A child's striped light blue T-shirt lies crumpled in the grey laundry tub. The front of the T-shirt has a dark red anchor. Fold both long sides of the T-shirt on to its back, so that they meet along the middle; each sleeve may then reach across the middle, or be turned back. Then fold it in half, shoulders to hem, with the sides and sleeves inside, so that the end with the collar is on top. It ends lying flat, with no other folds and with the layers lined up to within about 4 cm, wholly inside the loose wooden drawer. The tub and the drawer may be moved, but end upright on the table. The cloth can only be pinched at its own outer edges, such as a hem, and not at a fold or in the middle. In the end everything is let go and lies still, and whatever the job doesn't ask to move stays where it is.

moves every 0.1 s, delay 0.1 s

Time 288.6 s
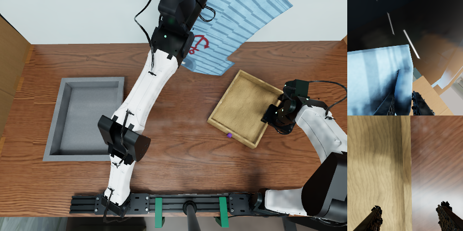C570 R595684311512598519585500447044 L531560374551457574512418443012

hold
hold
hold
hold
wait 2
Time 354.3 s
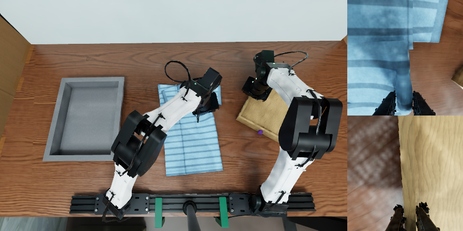C570 R584694346511598519585500448008 L535684326538592512591460513012

L482448500504502480490
L479447498504503479490
L480451497504503481490
R500489500 L476455498505503479490
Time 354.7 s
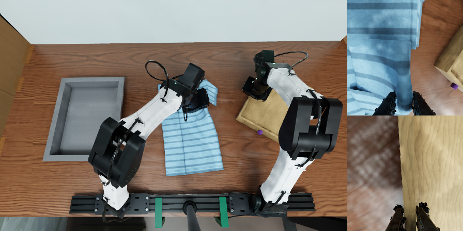C570 R584694346511598518585500448008 L528674325553584514583446515012

R498478500 L471461496505503477490
R498476501 L474468494504504481490
R485478503503499499493 L472477494504504482490
R472478504504499499493 L472485493506505481490
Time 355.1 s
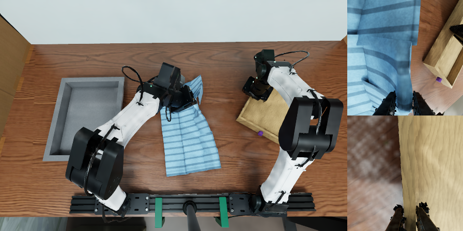C570 R584692344511598515584499446008 L518668326566573517571431515012

R465477503505498499493 L469490492505504481490
R461478503505498500493 L472500493505504484490
R461478502506498500493 L478506493505505487490
R464478501506499500493 L481512493505505489490
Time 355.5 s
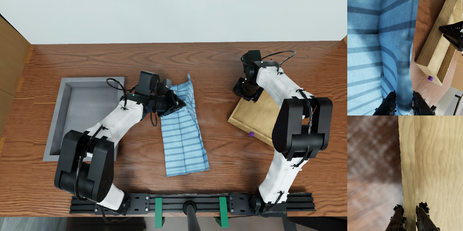C570 R573692343512598513584497446008 L508672324576562519560421514012

R464478500506499500493 L485520495504505492490
R466478499506500500493 L490528496503504495490
R469478499506500499493 L493530495502504497490
R477478500506500499493 L494521496501503497490
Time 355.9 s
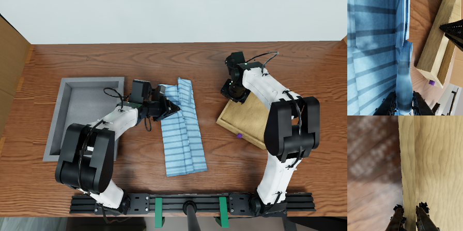C570 R561692341511599513584498446008 L503681323580557519556418511012

R482482501506500499493 L495508499502502497490
R486484503506499499493 L497499501503502497490
R487487502506499499493 L499494501503502497490
R488489502505498498493 L499494501502502497490
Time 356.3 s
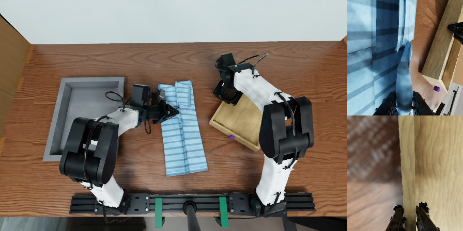C570 R554692340511599513584498445008 L502686322580557518556418511012

R493488503505498498493 L498495501502502497490
R496491503505498499493 L498495501502501498490
R500494504505498499493 L499496501
R501496504504498498493 L500497501
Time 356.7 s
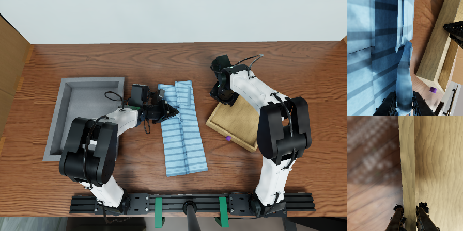C570 R551693340511598515584499445008 L502685322581555518555417510012

R501497502503498498493 L500497501
R500500502503497499493 L500497501
R500499501502497499493 L500498501
R500498500502497499493 L500498501
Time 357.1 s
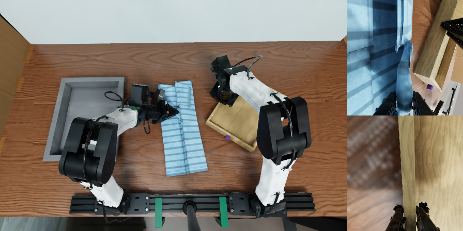C570 R551694340511598516583500445008 L502685322582555518554416509012

R500498500502497499493
R500498500502497499493
R500498500502497499493
R500498500501497499493
R501498500501497498493
R501498500
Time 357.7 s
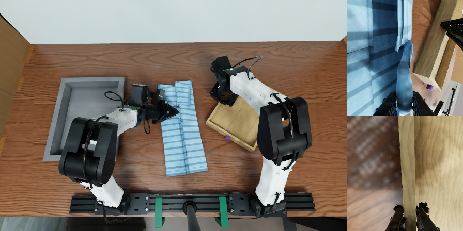C570 R551694340511598517583500445008 L502685322582555518554416509012

R501498500
hold
R501498500
R501498500
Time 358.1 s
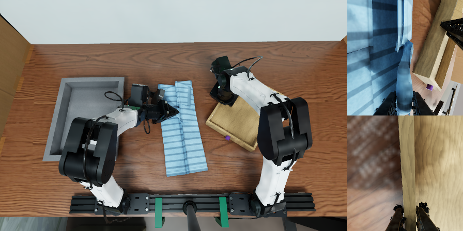C570 R551694340511598517584500445008 L502685322582555518554416509012

R501498500
R502498500
R502498500
R503498500
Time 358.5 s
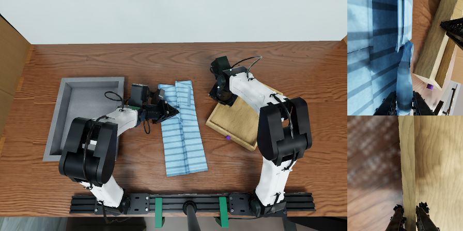C570 R551694341511598518585500447008 L502685322582555518554416509012

R502498500
R502498500
R502498500
R502499501
R502499501
R502499501
R502499501
R502499501
R502499501
R502499501
R502499501500501500537 L500500500500500500525
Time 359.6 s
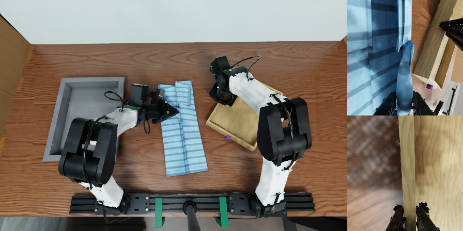C570 R551694341511598518585500447008 L502685323582555518554416509012

R502499501500501500537 L500500500500500500525
R497499501500501503523 L500500500500500500518
R491500500500500506500
R490501500500500507500
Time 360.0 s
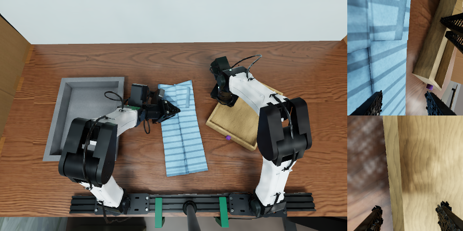C570 R554693340518597518585495447043 L502685323582555518554416509035

R490501500499500507500
R490501500499500506500
R493495500498492504500 L497489499503507503500
R495489500497484502500 L494478499506513507500
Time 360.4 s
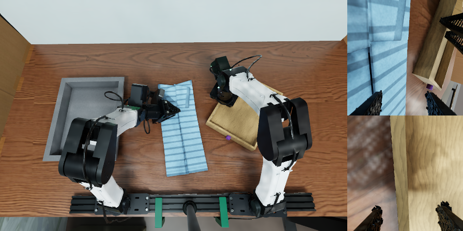C570 R552693340514597518585497448044 L502685322581556517555417510036

R497483501496478501500 L493466501514518509500
R498478505498474501500 L495460504521522509500
R498475509499473501500 L496470493522523510500
R498474508499472501500 L497481485521524511500
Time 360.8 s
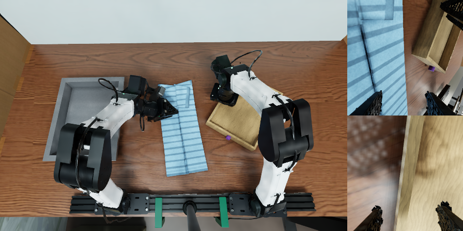C570 R551690338510599514594495466044 L499676318578563505563422500036

R495476508499472501500 L499491477519524512506
R492478508499472501500 L501495476518525512506
R489480508499472501496 L503497473517525512500
R487482508499471501500 L503499471516525512500
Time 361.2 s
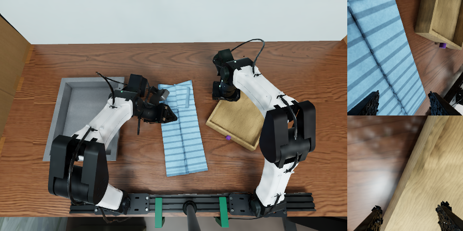C570 R550684338506599512600495492043 L498673310570571499569432475041

R484486507499471501500 L502502469514524512500
R482490506498471501500 L500506465512524513500
R479494504497470501500 L499509463510523514500
R476498503497470501500 L498508463510523514500
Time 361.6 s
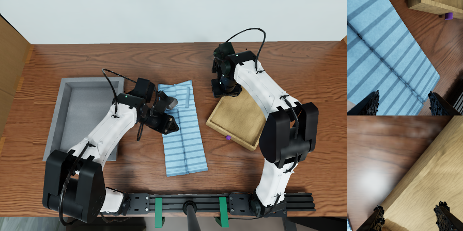C570 R547678340502599513598495519040 L499671300561579494567445450041

R476504503496470501500 L498507463510523514500
R476508502495470501500 L497508463510522514500
R477509502495470501495 L497509463510522514500
R476508501495470501500 L496509463509522515500
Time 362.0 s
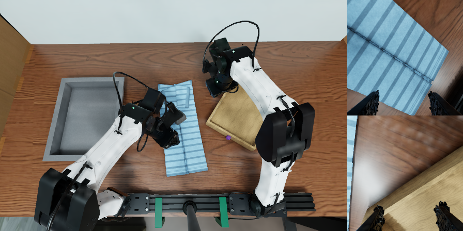C570 R542675340498599511589496545039 L499671289548587492559460430041

R476507501496470501500 L495510464509522515500
R475507502496469501500 L495511465509521516500
R476508501496470501500 L494515466509520516500
R476509502496470502500 L494519467509520516500
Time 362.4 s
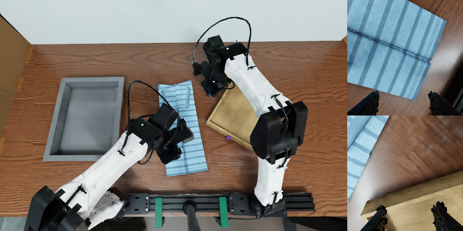C570 R536673340495600508573498569036 L500673277535593492545476414041

R476510501496470502500 L493524470509520516500
R475511501496470502500 L493527474509520516500
R475512500496470502500 L494528478510519516500
R475514500496470503500 L494529479510519516500
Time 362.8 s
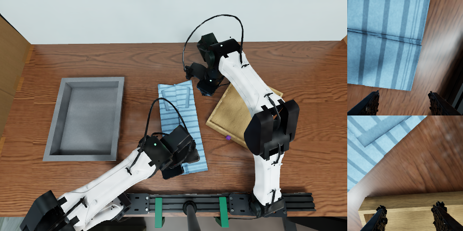C570 R531672341492600505551500586036 L499679267520598495528489404041

R475516500497470503500 L494522488507513512500
R476518500497470503500 L492515495504507509500
R477520499497469503500 L493510500502503506500
R477522498496469503500 L495509500501502505500
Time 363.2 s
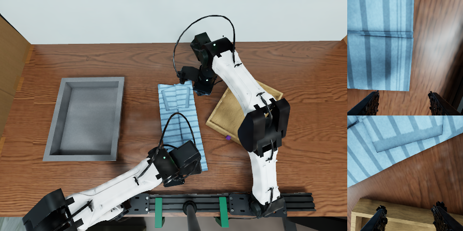C570 R525673342489599503525500597036 L499683263512599500516498401041

R479524498496470503500 L496508498500502505500
R479525498497470504500 L496508498499502504500
R481525498497472504500 L496507498499502503500
R482523497497474503500 L497504498
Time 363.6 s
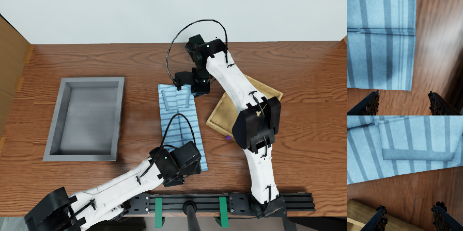C570 R520677342486599498497501600036 L498684263509600501515499401041

R484522498497478503500 L499502499
R487519497497484502500
R488518497497486502500
R488519497497486503500
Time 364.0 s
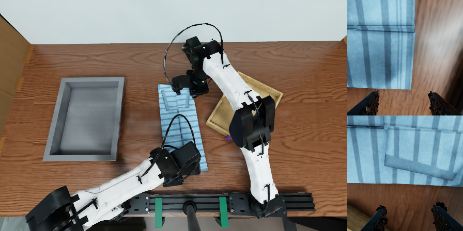C570 R518679342485599496478501598036 L498685263508600500514499401041

R486520497497484503500
R486522497497484503500
R487520497497488502500
R489517498497492502500
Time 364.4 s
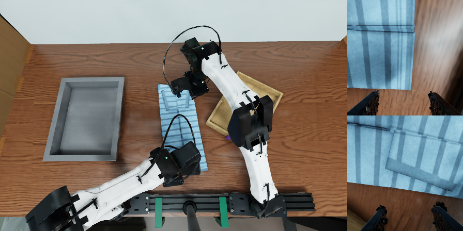C570 R517681341484599494466500594036 L498685263508600500514499401041

R490515499497495501500
R491514499497497501500
R492515498496498501500
R493515497496498501500
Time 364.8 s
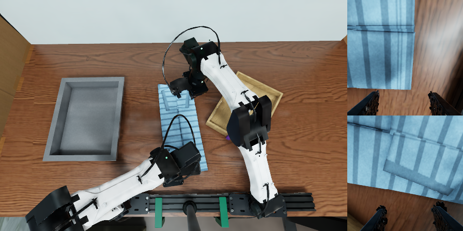C570 R515681342483598494462499593036 L498685263508600500514499401041

R494513496496499501500
R496507497
R498502499
hold
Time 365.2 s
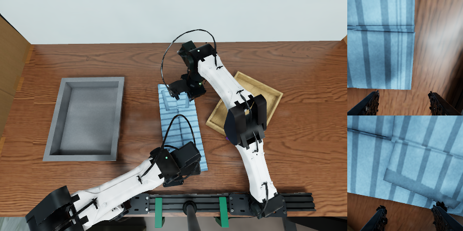C570 R514685341483598491461502592036 L498685263508600500514499401041

hold
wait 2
L505507499500501500500
L510514498500503500500
L507513498
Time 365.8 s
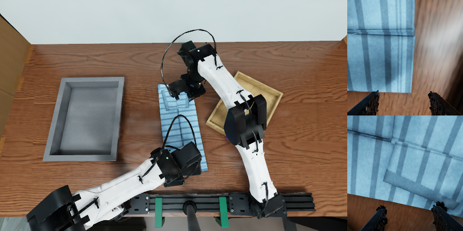C570 R514685341482598491461502592036 L499686263509600501513500401041

L501513498
L500513499
L500510499
L498509498
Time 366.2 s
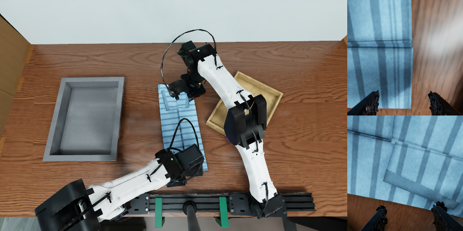C570 R514685341482598491461502592036 L500691262509600500511499401041

L499508500
L498510499
L497509499
L496508498
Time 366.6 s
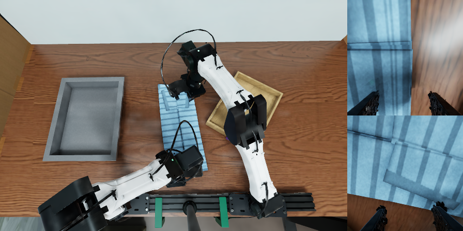C570 R514685341482598491461502592036 L500694262509600500511499401041

L496508498
L497507498
L498504499
L499502500
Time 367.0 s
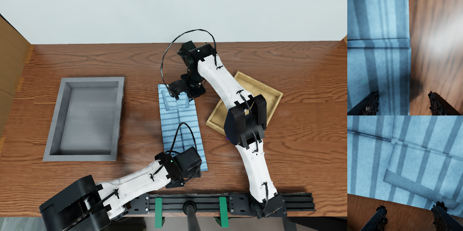C570 R514685341482598491461502592036 L499696261509600500511499401041

L499502500500499501460
L499502500500499501460
L498502498499499501484
L498501498499500501489
